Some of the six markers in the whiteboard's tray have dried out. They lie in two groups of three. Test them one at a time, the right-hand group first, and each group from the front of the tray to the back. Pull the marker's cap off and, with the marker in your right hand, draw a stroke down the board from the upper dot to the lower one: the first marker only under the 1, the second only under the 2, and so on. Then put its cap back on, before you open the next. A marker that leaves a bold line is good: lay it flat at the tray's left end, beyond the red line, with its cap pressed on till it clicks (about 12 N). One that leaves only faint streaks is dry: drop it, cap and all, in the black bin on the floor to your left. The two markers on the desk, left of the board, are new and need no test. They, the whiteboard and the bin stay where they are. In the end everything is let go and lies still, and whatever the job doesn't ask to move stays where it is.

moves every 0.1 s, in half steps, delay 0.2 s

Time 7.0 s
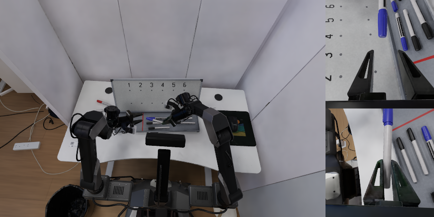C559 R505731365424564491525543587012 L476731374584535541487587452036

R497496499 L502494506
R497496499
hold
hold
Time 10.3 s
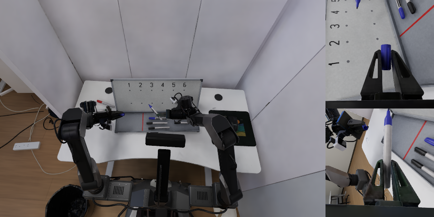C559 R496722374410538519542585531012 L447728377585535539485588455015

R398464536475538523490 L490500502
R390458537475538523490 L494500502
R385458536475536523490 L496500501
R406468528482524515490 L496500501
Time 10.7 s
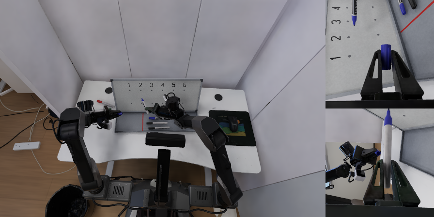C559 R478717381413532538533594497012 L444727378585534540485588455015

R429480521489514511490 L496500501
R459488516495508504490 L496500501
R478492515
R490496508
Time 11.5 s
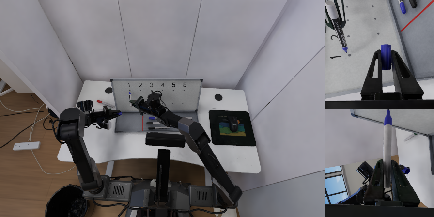C559 R459711387418529549522596480012 L444727378585534540485588455015

R503502503
hold
R501506514
R501512525
R503516529
R504516526
R501512513
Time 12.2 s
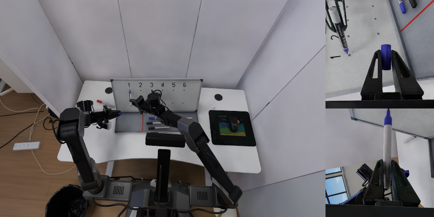C559 R459712390418529550522596480012 L444727378585534540485588455015

R501514502
R503534490
R502552484
R502568478
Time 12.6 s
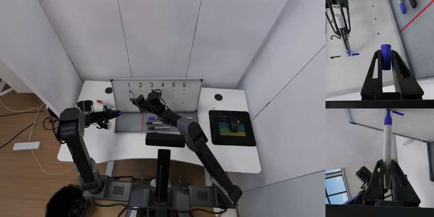C559 R459713392418528549521596481012 L444727378585534540485588455015

R503574475
R503572475
R503572475
R503564480
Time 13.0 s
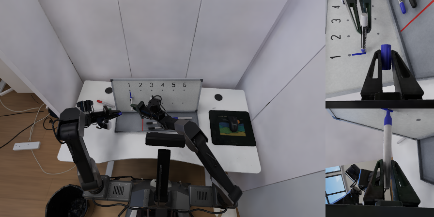C559 R459724388417527549521596482012 L444727378585534540485588455015

R502558482
R502536489
R502520493
R502500478
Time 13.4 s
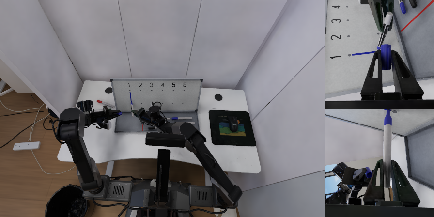C559 R459735384417528549521596481012 L444727378585534540485588455015

R502488461
R520488451510484492490
R534484450525466486490
R562490467528462483490
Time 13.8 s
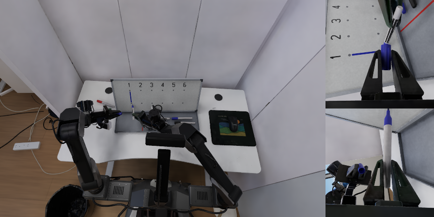C559 R460737379417530548524595482012 L444727378585534540485588455015

R577496478529464480490
R589494485528466478490
R590492482526464479490
R594490487526464479490
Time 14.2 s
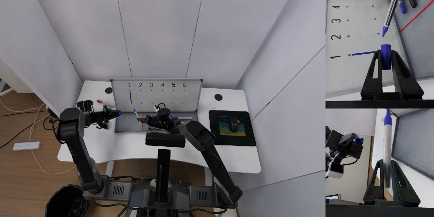C559 R471735371411533530538592512012 L444727378585534540485588455015

R595488491526464479490
R591486492527464481490 L547500494
R586482494527464481490 L593502490499502498490
R576480496527464481490 L632504476501510497490
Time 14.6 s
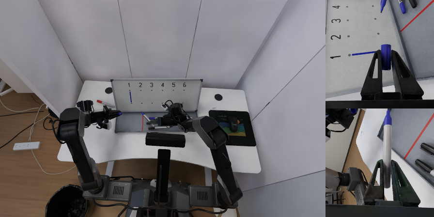C559 R489735367410543512544579543012 L444727379584534541486588455015

R566478500527464481490 L642502474500512496490
R551480499527464481490 L627504474500512496490
R539480500527466481490 L606508476500512496490
R519484499521472483490 L572512480497510497490
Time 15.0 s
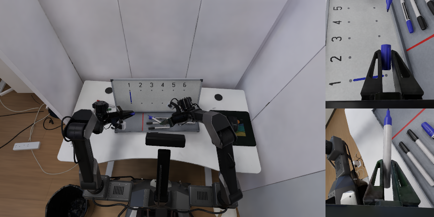C559 R502733365416554499539563568012 L463727378585533541487588455015

R506490498516476487490 L547512484497508497490
R499496498510484492490 L522506491
R495498498505490496490 L510504494
R497500499503496497490 L505502496
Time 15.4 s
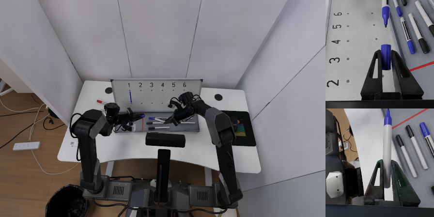C559 R508729365423564491528545585012 L477728375588531536487589456015

L503500497
L503500497
L503500497
hold
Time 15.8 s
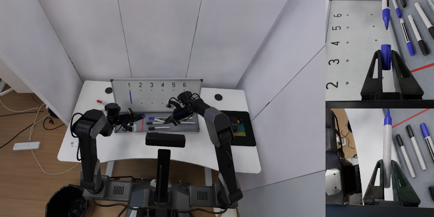C559 R507729365425566490526542587012 L478728375588531535487589456015

hold
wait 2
L504504499499498496490
L507508495498498494490
L513514490
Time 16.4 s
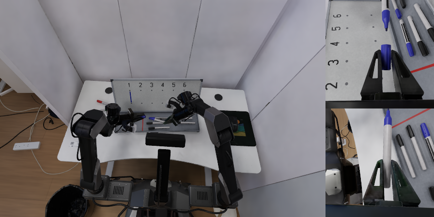C559 R507729365425566490526542587012 L479728374588530536488589455015

L520512490
L524506491
L523504493
L529502491
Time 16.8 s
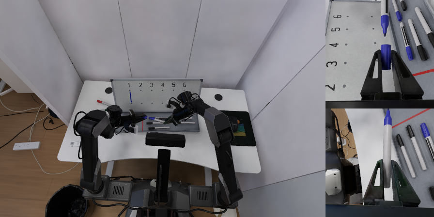C559 R507729365425566490526542587012 L481730373589529536490589455015

L535500491
R496498500 L539498489
R492498501 L541496488
R487498505 L533498491
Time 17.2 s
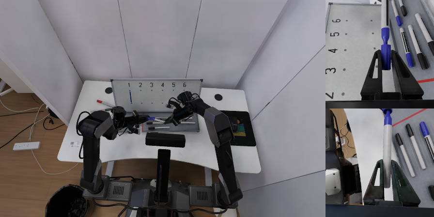C559 R508729365426567490526542587012 L487730372589529536490588454015

R479498506 L534498489
R477500507 L530500488
R474498504 L534498482501508497490
R473494502504496505490 L533494481503512497490
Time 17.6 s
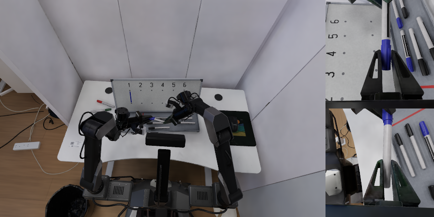C559 R507730366427568490528543586012 L490730372586531540490588453015

R474492499505494507490 L532490479503514497490
R474492499507494506490 L528490478500514496490
R474492499507496506490 L528490478502514495490
R474492499505496507490 L528490478502514495490
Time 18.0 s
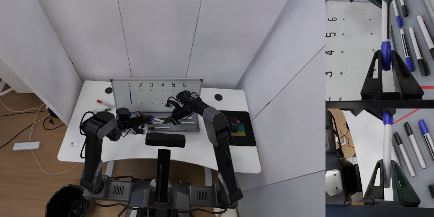C559 R507730366428568490529544585012 L490731373585532541491587452015

R474492499507494508490 L528488478502514495490
R474492499507494508490 L527488476502514495490
R474490499505494507490 L527488476502514495490
R474490499505494507490 L528488478503514497490
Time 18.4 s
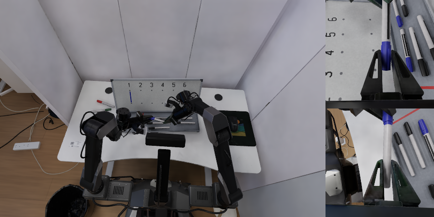C559 R507731366428569490530544585012 L490731373585532541491587452015

R474490499507496508490 L527490476503514497490
R474490499507496508490 L527490476500514496490
R474490499507494508490 L527490476500514496490
R474488499507494508490 L527490476502514495490
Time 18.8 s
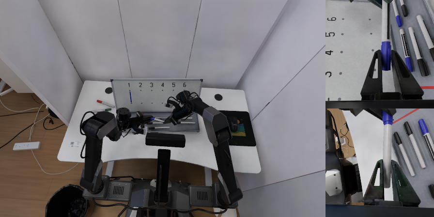C559 R507731366428569490530544585012 L490731373585532541491587452015

R474490499506494509490 L527492476503514497490
R490488495506494509490 L512490482503514497490
R503488492507494506490 L499490486500514496490
R502490495507496506514 L499492487500510496490
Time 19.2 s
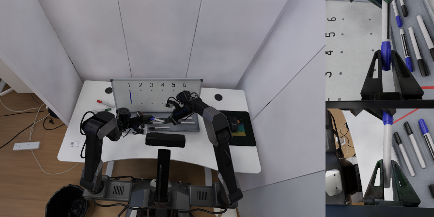C559 R507731366428568489529544585012 L491732373586532541490587452015

R498492501504500505514 L500494496
R499494503503500503510
hold
hold
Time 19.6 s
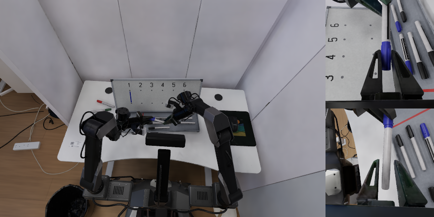C559 R507729365426566490526542587024 L491730371588530537490588453015

hold
R516488502 L487498505
R529478504 L473500508
R573496523508496499500 L440504521489494504490
R610522541518490497500 L413508530477488507490
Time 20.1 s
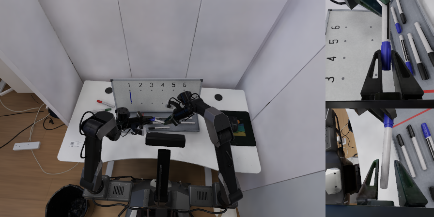C559 R508728364426566489525542587024 L491730371589529535490588454015

R632544551520492496500 L398504540471480507490
R629554548518490497500 L396502543469478508490
R618564544522488496500 L398510540469480508490
R611570542528486495500 L399514539469480508490
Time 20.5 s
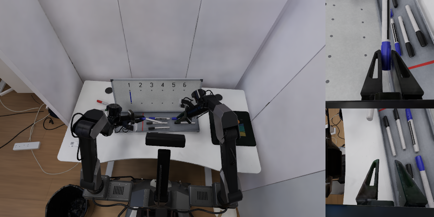C559 R529732371427568492516528595024 L476734374585540534489577437015

R581572531526484496500 L401524539465478509490
R556570521525486497500 L403530538463480510490
R525550509519488499500 L409544536461478509490
R511534500510494498500 L413556536456476509490
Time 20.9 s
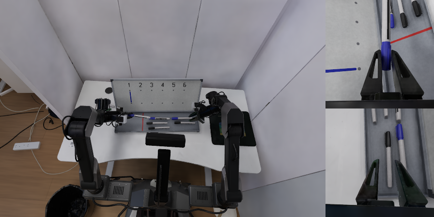C559 R547744379429570498504507600024 L458737380578553533493560421015

R504518500 L433574531456480509490
R502508499 L450586530461482509490
L473582519474488506490
L489568511487494501490
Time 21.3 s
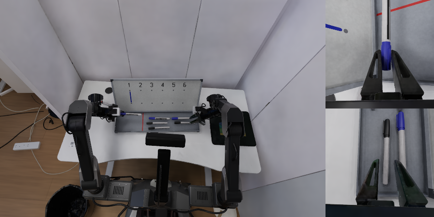C559 R549751380429570500500500600024 L444746387571565527501537407015

L495546504
L497532503
L497518503
L496510501
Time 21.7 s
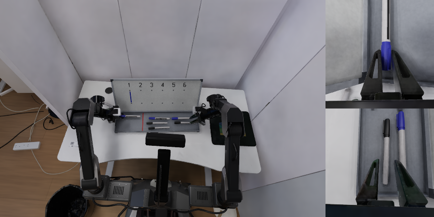C559 R549751380429570500500500600024 L442758389569568523504529404015

L496506501
L496504501
hold
hold
